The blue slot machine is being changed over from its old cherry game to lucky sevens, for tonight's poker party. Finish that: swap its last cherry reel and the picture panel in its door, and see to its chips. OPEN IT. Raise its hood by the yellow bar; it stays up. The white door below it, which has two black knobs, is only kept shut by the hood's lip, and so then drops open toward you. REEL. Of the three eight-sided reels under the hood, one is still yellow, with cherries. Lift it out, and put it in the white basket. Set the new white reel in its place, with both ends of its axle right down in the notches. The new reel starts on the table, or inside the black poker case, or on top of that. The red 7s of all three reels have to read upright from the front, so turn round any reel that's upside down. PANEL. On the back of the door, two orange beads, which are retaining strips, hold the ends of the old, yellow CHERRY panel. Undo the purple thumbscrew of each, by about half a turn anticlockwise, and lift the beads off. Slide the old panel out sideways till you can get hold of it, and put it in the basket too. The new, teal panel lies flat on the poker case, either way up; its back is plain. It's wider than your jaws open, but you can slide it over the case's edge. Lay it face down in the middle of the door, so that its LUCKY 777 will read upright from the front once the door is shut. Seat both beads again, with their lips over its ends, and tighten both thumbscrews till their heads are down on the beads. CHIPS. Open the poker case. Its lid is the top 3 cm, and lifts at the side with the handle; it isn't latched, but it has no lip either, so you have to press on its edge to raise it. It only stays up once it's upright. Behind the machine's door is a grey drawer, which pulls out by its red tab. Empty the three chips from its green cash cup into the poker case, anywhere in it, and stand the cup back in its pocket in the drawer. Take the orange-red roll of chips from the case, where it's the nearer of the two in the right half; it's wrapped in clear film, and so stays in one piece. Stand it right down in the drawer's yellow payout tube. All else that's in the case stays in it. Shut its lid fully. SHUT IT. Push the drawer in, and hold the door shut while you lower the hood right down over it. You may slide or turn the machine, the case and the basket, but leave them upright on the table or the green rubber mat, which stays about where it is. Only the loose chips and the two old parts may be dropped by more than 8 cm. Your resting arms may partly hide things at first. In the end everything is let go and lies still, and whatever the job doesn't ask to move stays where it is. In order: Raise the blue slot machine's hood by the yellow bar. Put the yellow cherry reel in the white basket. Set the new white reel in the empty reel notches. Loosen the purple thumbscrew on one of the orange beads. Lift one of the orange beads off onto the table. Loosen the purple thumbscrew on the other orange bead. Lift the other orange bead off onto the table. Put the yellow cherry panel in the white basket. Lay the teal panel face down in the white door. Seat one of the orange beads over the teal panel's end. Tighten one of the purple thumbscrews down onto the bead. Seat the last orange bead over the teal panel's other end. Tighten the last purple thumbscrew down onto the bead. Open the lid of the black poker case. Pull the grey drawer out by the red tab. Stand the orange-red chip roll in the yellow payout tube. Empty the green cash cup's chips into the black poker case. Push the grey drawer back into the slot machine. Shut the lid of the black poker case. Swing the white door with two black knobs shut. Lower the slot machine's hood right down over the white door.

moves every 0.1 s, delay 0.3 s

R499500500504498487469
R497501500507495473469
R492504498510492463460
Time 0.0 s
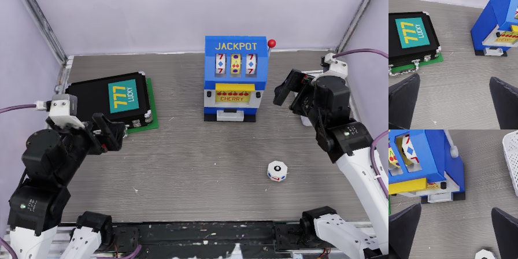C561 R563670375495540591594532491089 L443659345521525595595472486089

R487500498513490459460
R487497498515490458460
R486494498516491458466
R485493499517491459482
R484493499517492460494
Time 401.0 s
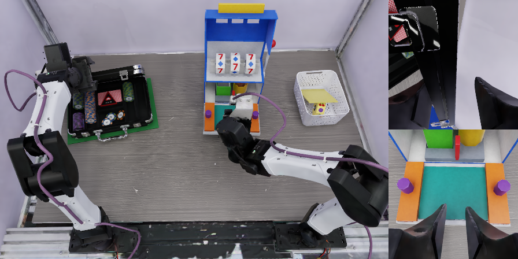C561 R527707377504535593600500495024 L413693412486571569485430570051

L503514485529500506500
L503517486527500506500
L503518486524500506500
L503517489520500505500
L502519491515500504500
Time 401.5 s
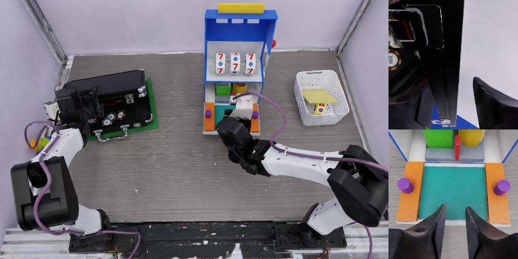C561 R527707377504535593600500495024 L416707397483551585489414549047

L502521493510500503500
L502521492508500503500
L503518489507500502500
L504519486505500502500
L505516482503500502500
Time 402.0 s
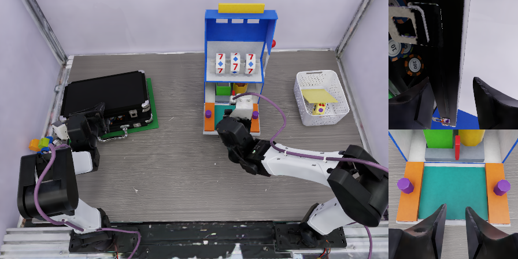C561 R527707377504535593600500495024 L417718392481538590491408537047

L506513480
L507513476500501501500
L507515474498501500500
L508510470496501500500
L509502467495501500500
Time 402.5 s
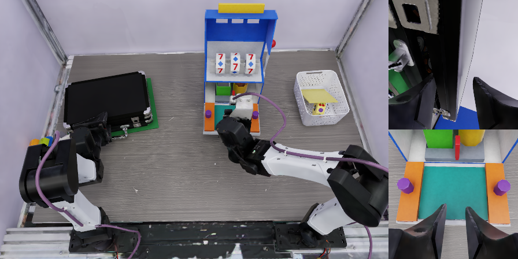C561 R527707377504535593600500495024 L418724387480536591492407535047

L509491470499501500500
L508490474499501500500
L507508480495501499500
L505523483490501499500
L505531486489501499500
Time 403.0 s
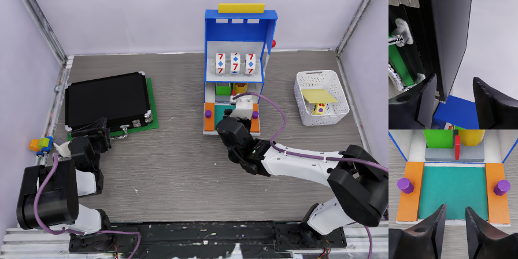C561 R527707377504535593600500495024 L420718379480530593493405529047

L504532487489501499500
L504528488491501499500
L504526489491501499500
L504523490492501499500
L503514494495501499500
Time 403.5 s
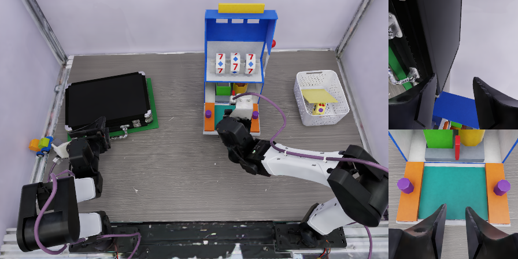C561 R527707377504535593600500495024 L420715377480529594494404528047

L502506498
L501502500
hold
hold
hold
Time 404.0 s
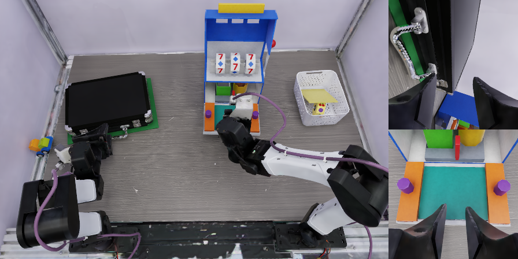C561 R527707377504535593600500495024 L421722374481536591492407535047

R501496492500504511494 L507498498498498500500
R502492484500509522494 L513497495495496500500
R502485475502512533488 L530479496497497501511
R503483468502514538490 L537461500502497501511
R506494469502515539491 L545448505505498501517
R507504472501515538494 L546443508506498500509
R508520477501515538495 L546445507505498500514
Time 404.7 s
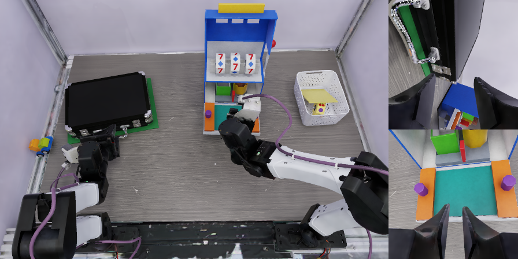C561 R525701373501533594597522492013 L431719372485538591495408538053

R508528480501515540500 L546445506506499500509
R507533485502514543500 L548443507507500500514
R504530490503514546500 L549441508507501499509
R503526498505513548500 L552443512506502499509
R501525504505513549500 L553443515506502499500
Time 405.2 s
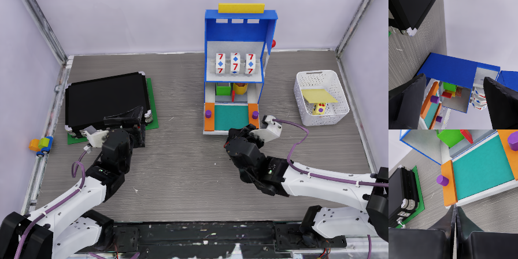C561 R525702363497531595574564481000 L456698374496529596500404529075

R503528511505512547500 L553444519506503499500
R505526515505511546500 L553445522506503499500
R507525516504510540500 L552446525506504500500
R509523516503509534500 L553446526506504501500
R508520511501507524500 L554447525506505501500
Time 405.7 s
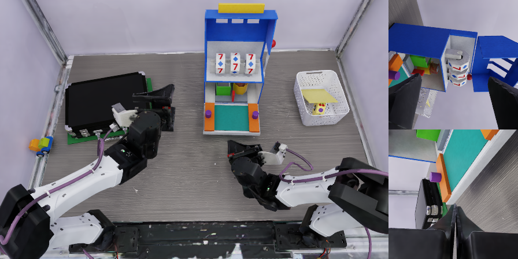C561 R526717361496528596533591475000 L482678379506521597502402521085

R510522507499505514500 L554447524506506501500
R509514502499503508500 L552449523506506501500
R508508500499502505500 L549450522506506501500
R508504499499502503500 L543456518505505501500
R508505499 L538462515504505501500
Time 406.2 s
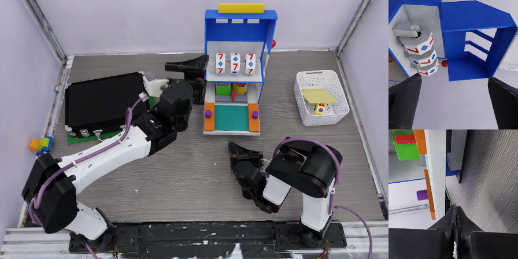C561 R528729366497528596505596473000 L505660389515514598502401514085

R509507498 L527470510503504501500
R509507498 L520474507503503500500
R508507498 L511482503
R506506499 L506487501
R503504499 L503490499
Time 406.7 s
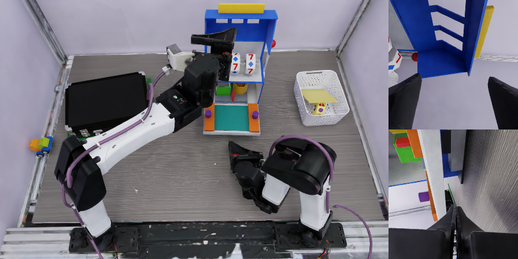C561 R528728366497527596500596473000 L520646397519508598501400508085

R502504499 L501490500
R501503499 L501490500
R500502500 L501490500
L501490500
L501493500
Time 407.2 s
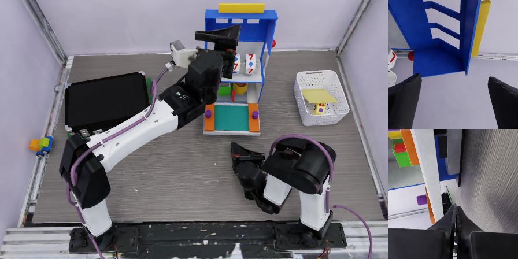C561 R531730366498528596500596472000 L523645398520508598502400508085

L500497500
hold
L500502500
hold
hold
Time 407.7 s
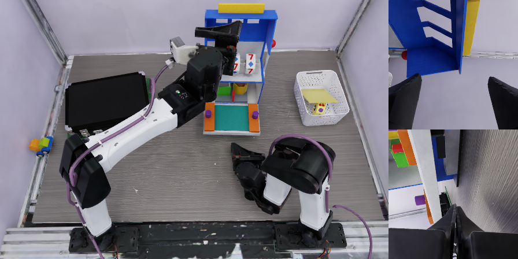C561 R531730366498528596501596472000 L523642397521506598502400506085

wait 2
R497500510500498500500
R494501520500496500500
R495503530501496500500
R494503535501496499500
R495502531501497499500
R495500526501498499500
R495494514500498498500
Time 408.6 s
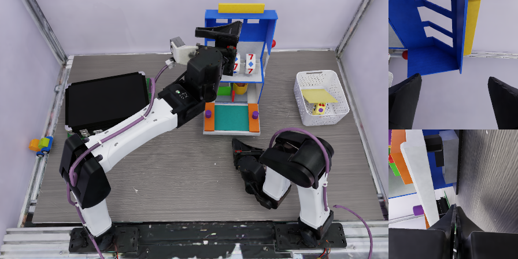C561 R532732372499530595500595470000 L523642397521507598502400506085

R495491504499498496500
R495481498499498496500
R494469496501497497500
R495463498503497498500
R496456501506497500500
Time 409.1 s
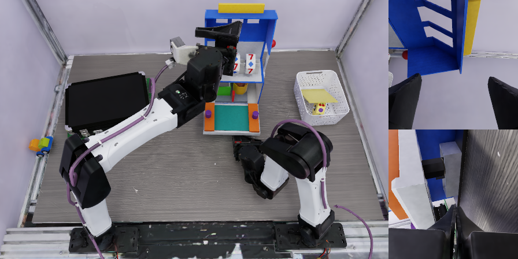C561 R533733379500531595500595469000 L523642397521507598502400506085

R496454505508495500500
R495454508509493501500
R497456512510492501500
R498456516511492501500
R500456521511492501500
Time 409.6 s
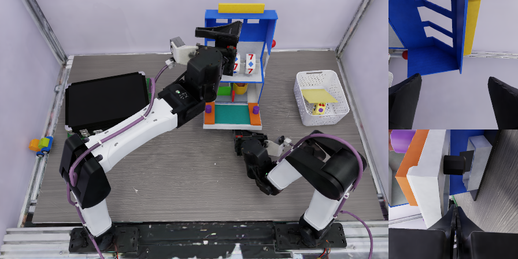C561 R532722378498530595503595470000 L523642397521507598502400506085

R499454524513492502500
R498452529514493503500
R498453532515493504500
R498456532514494504500
R499460532514496504500
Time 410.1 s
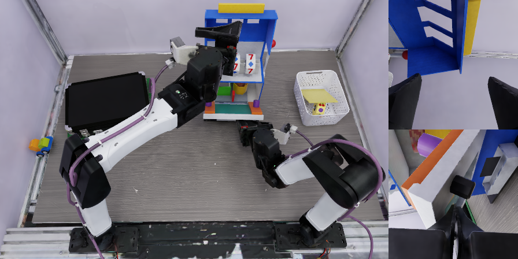C561 R534713384490525596504597476000 L523642397521507598502400506085

R499467528512498503500
R499472525511499502500
R500475523510500502500
R500476522509501501500
R500478517508501501500
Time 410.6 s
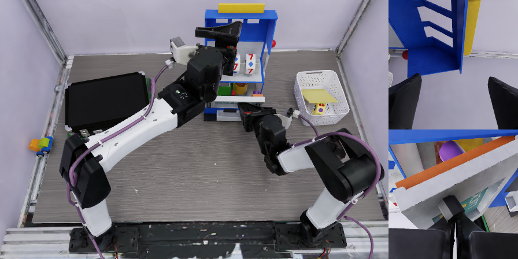C561 R535706393484518597503598482000 L523642397521507598502400506085

R500479512508501501500
R499482508507501501500
R498483507507500500500
R498484506506500500500
R498484506506500500500
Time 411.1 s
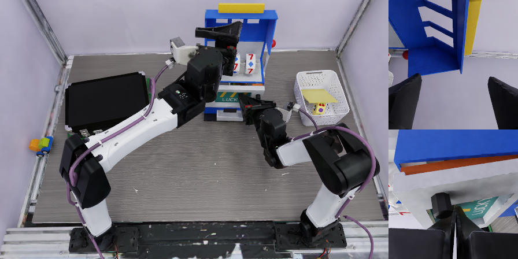C561 R536704398485515598501599485000 L523642397521507598502400507085

R498485505506500501500
R499489504504500501500
R500495502
hold
hold
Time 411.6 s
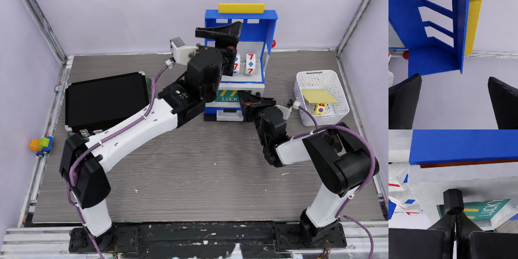C561 R535701399485510598501599490000 L523642397521507598502400507085

hold
L501501513
L502501526500502500500
L503501539
L502494547
L500487547502501499500
L501484544
L501483537502501499500
